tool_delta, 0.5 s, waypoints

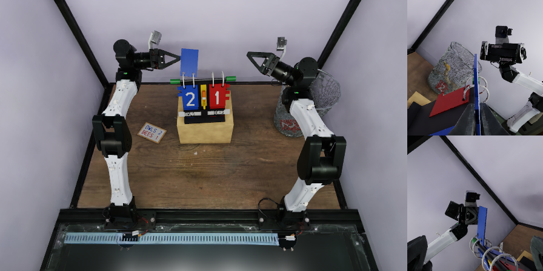R 159 523 638, -87 -18 46, 24 67 71, 93. L -107 571 685, 100 -2 5, 2 -71 -71, 4. Camera 959, -1 86 52, 100 1 0

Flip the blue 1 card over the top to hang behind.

R500500500500500500501 L491470494502501469498
